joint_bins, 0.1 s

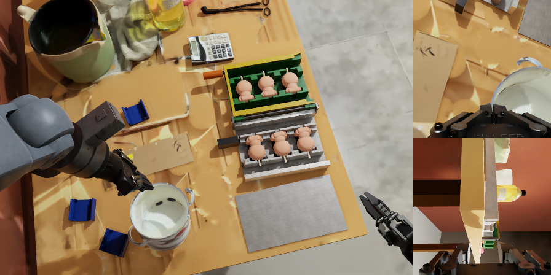R joints -101 24 17 94 -56 15 56, 344 -288 1, 78 63 0, 0 0 100, 33. L joints 86 70 -29 -120 -112 13 35, 337 166 104, -4 -35 -94, -82 -52 23, 3. Camera 158 -8 868, 35 8 -93, 3 -100 -7

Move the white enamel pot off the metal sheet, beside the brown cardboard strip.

128 128 128 128 128 128 128 80 124 128 128 118 135 119 114 0
